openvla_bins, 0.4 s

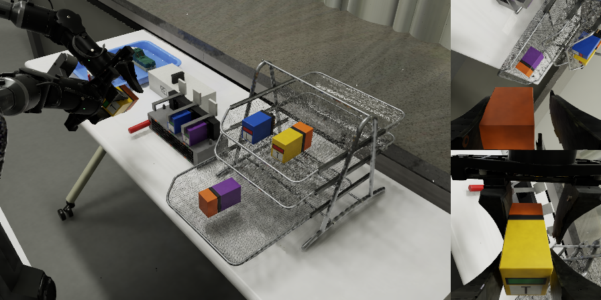R -232 -100 931, 43 -2 90, 66 -68 -33, 36. L -210 -115 974, 66 75 -4, 68 -63 -37, 56. Camera 704, 1 -79 -61

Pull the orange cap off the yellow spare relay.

128 128 128 128 128 128 50 128 128 128 129 128 128 142
